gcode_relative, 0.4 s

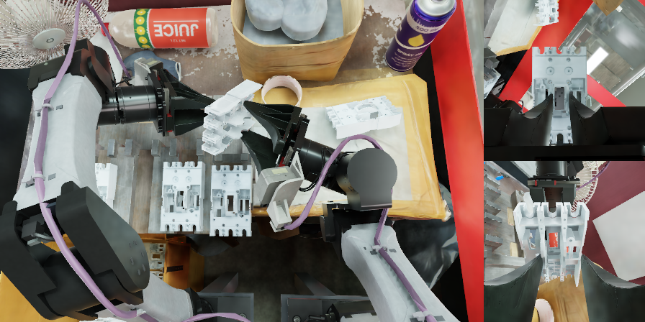R 325 37 221, 36 93 7, 55 -27 79, 47. L 353 93 204, 25 -88 -41, 61 -19 77, 20. Camera 144 8 706, 23 7 -97, 1 -100 -7

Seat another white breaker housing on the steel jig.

T1 G91 G1 X-14.2 Y-24.7 Z0.8 A0.0 B0.0 C0.0 S47.4
T2 G91 G1 X6.7 Y19.0 Z2.2 A1.9 B-1.4 C-0.4 S0.0
